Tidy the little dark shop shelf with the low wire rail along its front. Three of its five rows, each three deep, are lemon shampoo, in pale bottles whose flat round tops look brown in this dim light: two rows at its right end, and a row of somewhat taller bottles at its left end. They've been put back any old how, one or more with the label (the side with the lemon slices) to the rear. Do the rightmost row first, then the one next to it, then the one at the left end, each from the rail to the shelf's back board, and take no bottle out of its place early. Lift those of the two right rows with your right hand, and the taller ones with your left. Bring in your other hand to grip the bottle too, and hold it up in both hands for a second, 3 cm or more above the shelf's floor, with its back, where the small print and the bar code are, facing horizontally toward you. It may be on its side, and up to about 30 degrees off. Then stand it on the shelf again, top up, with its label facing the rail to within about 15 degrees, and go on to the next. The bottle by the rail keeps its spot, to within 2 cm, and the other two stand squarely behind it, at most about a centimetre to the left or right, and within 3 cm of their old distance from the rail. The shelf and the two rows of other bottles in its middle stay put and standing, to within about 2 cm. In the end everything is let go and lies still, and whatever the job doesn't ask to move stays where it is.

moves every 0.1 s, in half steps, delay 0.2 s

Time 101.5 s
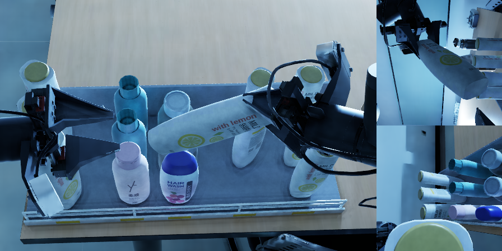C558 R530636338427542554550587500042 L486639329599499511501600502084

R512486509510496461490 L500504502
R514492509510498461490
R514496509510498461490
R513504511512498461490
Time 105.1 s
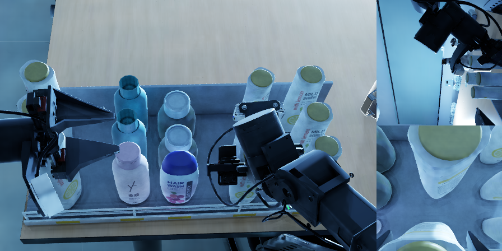C558 R539685345496581558600500506062 L486641329599500511500600500084

hold
hold
hold
hold
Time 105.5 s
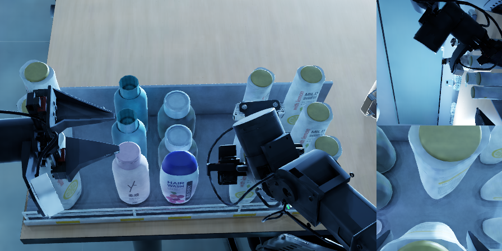C558 R539685345496581559600500506062 L486641329599500511500600500084

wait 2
R500492500
R500486500
R500470502498498500500
R500460502
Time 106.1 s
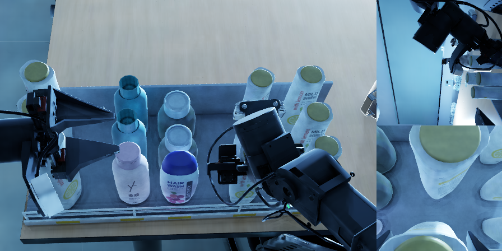C558 R539684345496581559600501506062 L486641329599500511500600500084

R498442508492494498500
R499434514486492495500
R510446529480486495509
R520466537474482493509
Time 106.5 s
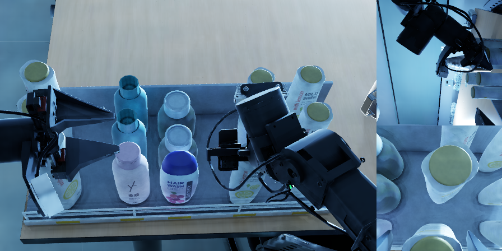C558 R538674347494582557600502508062 L486641329599500511500600500084

R520496531476484493506
R511510517482488495500
R506512508488492497500
R503508510494494498500
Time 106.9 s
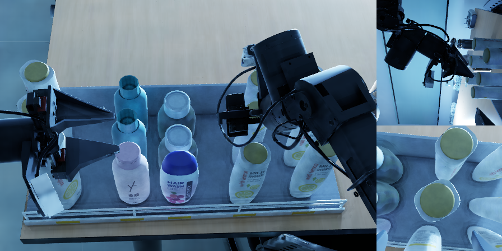C558 R541667355492588547599501514071 L486641329599500511500600500084

R503508510494494498500
R503508512494494498500
R503510512494494498500
R502510506496496498500
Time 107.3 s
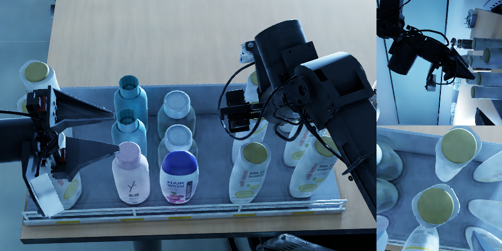C558 R541668357491590543598501518071 L486641329599500511500600500084

R502506502
hold
hold
R500504498
